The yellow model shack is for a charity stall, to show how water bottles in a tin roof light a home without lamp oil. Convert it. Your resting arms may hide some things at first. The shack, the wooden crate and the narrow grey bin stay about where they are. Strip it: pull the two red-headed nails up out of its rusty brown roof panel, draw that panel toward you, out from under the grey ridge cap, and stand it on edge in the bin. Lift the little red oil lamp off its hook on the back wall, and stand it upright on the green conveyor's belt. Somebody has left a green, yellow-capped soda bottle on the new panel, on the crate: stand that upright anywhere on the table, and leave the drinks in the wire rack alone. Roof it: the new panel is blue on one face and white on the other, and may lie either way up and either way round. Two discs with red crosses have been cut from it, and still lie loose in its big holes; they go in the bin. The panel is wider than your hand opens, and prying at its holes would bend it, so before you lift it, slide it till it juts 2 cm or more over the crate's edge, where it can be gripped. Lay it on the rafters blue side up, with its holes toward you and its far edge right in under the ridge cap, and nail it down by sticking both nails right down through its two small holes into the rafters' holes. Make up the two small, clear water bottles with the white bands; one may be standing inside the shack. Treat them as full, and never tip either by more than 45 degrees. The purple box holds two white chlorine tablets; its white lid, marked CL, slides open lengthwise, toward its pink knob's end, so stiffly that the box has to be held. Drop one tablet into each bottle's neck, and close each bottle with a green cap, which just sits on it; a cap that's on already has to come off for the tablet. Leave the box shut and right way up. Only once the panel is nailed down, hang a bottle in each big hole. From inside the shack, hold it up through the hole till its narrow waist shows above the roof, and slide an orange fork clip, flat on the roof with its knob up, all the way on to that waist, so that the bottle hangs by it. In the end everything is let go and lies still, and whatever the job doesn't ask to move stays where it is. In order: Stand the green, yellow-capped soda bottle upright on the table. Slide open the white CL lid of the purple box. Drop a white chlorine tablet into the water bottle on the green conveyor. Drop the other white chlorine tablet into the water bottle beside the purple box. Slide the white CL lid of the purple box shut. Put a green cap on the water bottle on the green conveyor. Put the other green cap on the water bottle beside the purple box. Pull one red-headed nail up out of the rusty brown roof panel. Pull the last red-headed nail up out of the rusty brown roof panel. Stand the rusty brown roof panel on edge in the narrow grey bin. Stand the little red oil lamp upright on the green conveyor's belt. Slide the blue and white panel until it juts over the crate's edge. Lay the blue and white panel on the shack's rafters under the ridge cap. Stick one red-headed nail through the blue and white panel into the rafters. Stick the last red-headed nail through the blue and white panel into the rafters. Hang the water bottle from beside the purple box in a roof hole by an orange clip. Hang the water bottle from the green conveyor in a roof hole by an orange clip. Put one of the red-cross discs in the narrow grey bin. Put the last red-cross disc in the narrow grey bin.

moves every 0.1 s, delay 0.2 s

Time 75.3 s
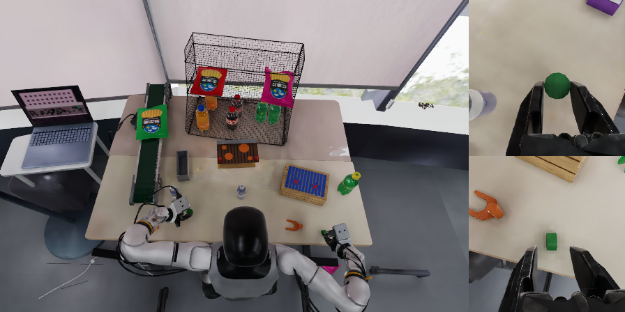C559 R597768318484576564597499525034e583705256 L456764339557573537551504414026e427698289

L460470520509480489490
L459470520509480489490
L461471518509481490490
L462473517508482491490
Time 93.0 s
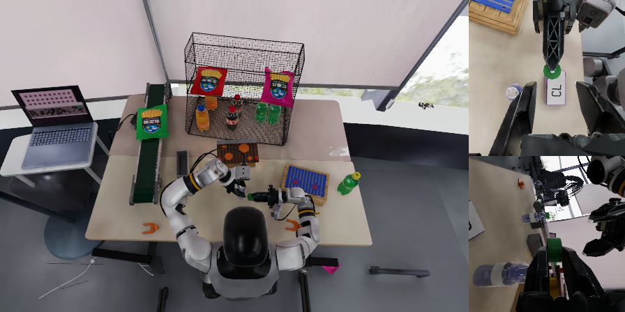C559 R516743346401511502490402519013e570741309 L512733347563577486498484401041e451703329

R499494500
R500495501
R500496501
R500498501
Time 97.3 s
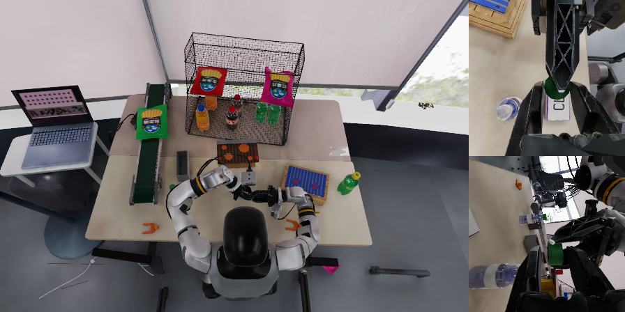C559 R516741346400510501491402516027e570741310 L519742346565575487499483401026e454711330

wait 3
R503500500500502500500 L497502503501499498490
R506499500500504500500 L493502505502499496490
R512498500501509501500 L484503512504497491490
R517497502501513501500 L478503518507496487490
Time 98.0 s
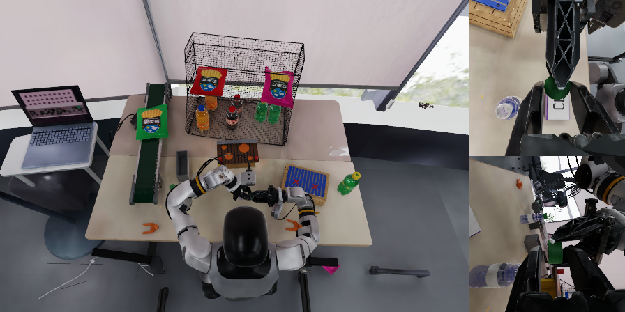C559 R516741346401510502490402518027e571741309 L518742347565575487500483402026e453711330

R520496503501516500500 L474504522510495484490
R521495505501517500500 L474502524512496483490
R515495504501512500500 L482498518510498487490
R512496509497511501500 L481498520509497488490
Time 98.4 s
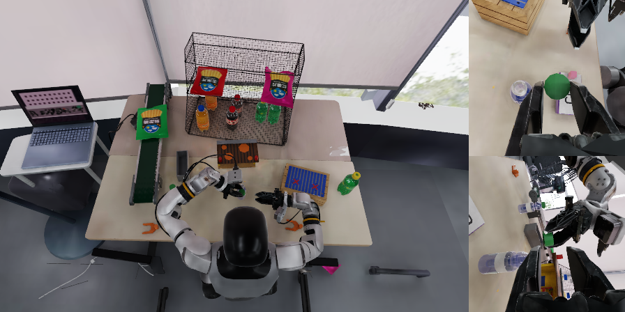C559 R522741346402509517494402520027e573743301 L509745352576565496505488401026e444716324

R510497512492511502500 L478499520509496487490
R509498517486511504500 L478501518507496489490
R506496520483510507500 L485498514507497491490
R503498521480509507500 L492497508505499495490
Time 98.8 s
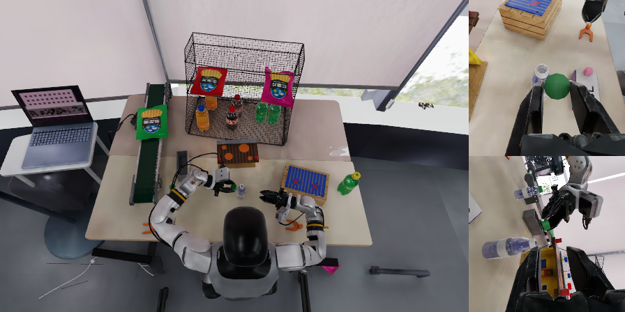C559 R526740349405510529498404526027e575744297 L502747359585553505509495401026e439721318

R502500521479509507500 L496498503503499498490
R502499521479509507500 L498498501
R502499521480509507500
R503499521480509507500
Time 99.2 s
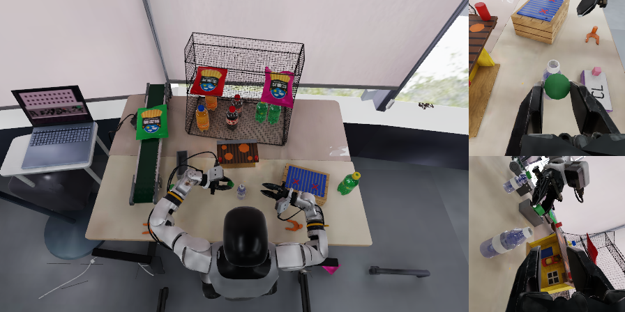C559 R527739356408511538509413548027e576742297 L499746361587548509510499401026e438722316

R503500521480509506500
R503500521480509506505
R503500521479509506505
R503500521479509507500
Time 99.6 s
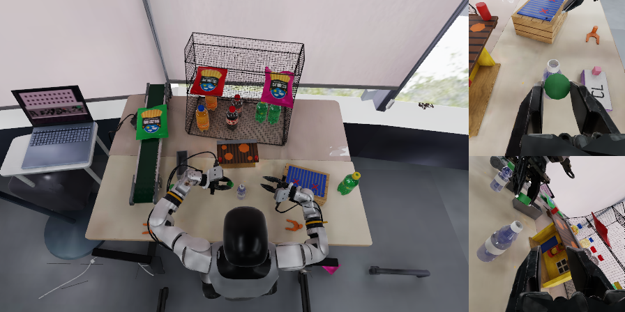C559 R528739364412514545522428565028e576741299 L499746361587548509511500401026e438722316

R503500521480509507500
R503500521480509506500
R503500521480509506500
R504500521479509506500
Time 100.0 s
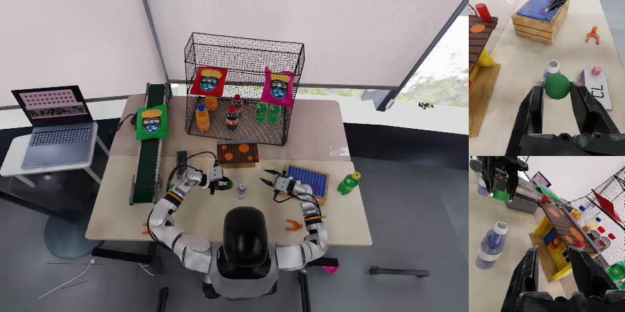C559 R528739371415519550534448578031e576740303 L499746361587548509510500401026e438722316

R504501521479509507500
R505502521480509506500
R505502519483508505500
R504502515486507504500
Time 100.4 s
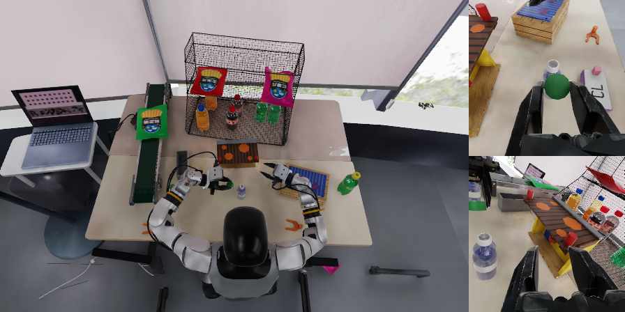C559 R529738378419526552544470584031e575737308 L499746361587548509510500401026e438722316

R503502512489506504500
R503501510491505503500
R502500510492504503500
R503499510492504502500
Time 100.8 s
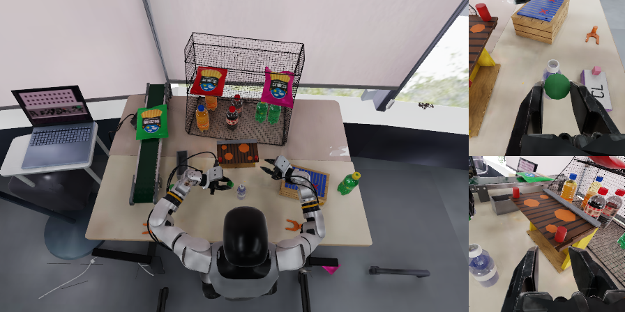C559 R530739383421531553552487585031e574735313 L499746361587548509510500401026e438722316

R502499509493504502500
R502500508493504502500
R501499506496503501500
R501499503
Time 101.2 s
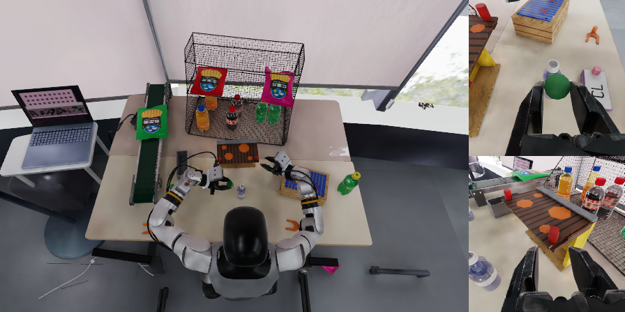C559 R530739386422534553555496583031e573733316 L499746361587548509510500401026e438722316

R501498502
R500497502
R500497502
R500497502
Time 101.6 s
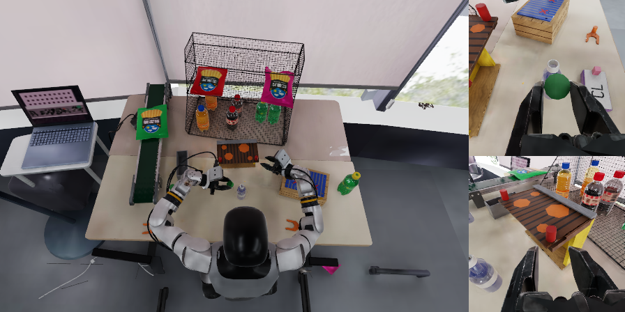C559 R530739387423536553557500582031e572732316 L499746361587548509510500401026e438722316

R501498501
R501498501
R501498501
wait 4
L503501500
L505501500
L511503501501502499490
L516505500
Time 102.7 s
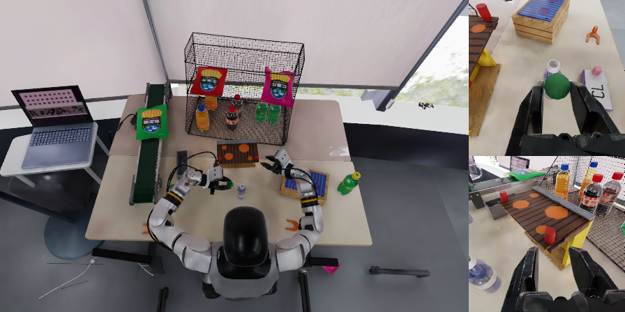C559 R530739387423535554557499582031e572732317 L499746361587548510511500401026e438722316

L513505501
L510504502501501499490
L510504501
L511504501
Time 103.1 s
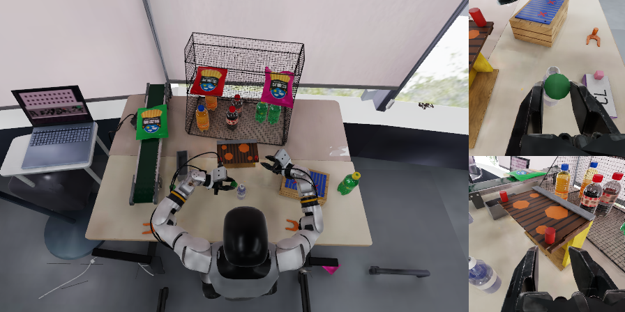C559 R530739387423535554557499582031e572732317 L503747362588547509509501400026e440724317

L509504501501501500490
L509504501
L508504501
L508504500
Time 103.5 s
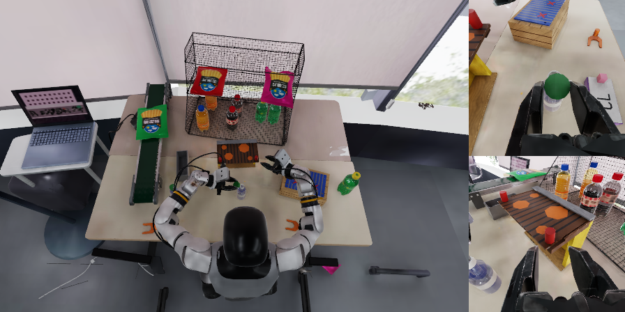C559 R530739387423535554557499582031e572732317 L506749362588546508508502400026e442725318

L506503500
L505503500
L503502500
L503501500
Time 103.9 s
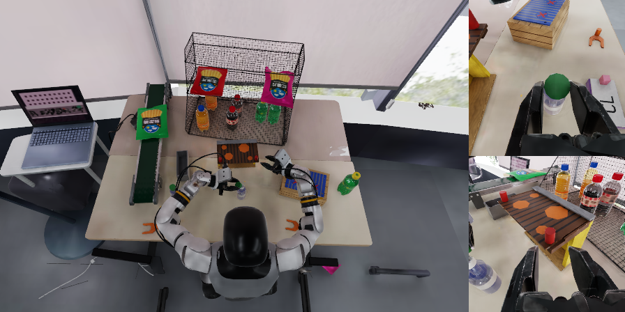C559 R530739387423535554557499582031e572732317 L508750362588546509508502400026e443726319

L502500500
L502500500
L502500499
hold
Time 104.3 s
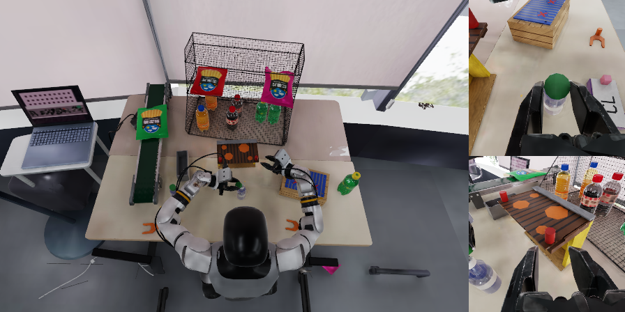C559 R530739387423535554557499582031e572732317 L508750362588546509508503400026e443726319

hold
L502500500
L502500500
L503501500
L504502500
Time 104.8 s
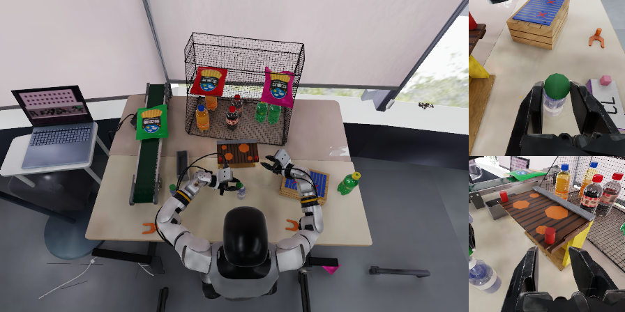C559 R530739387423535554557499582031e572732317 L508750362588546508508503400026e443726319

L505502500
L505502500500500502490
L504502501500499504490
L503502500500500506490
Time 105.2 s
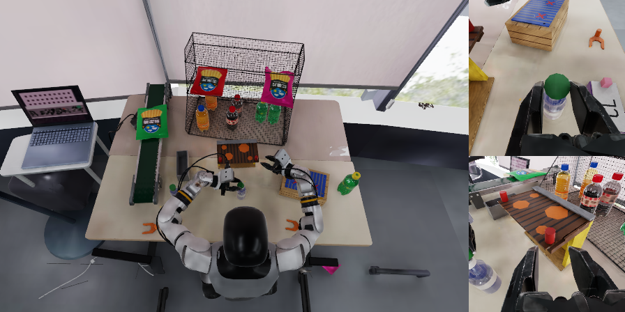C559 R530739387423535554557499582031e572732317 L510750362589546508507503400026e444726320

L502502499499500508490
L502502499499500510490
L501503499498500512490
L501505499498499512490
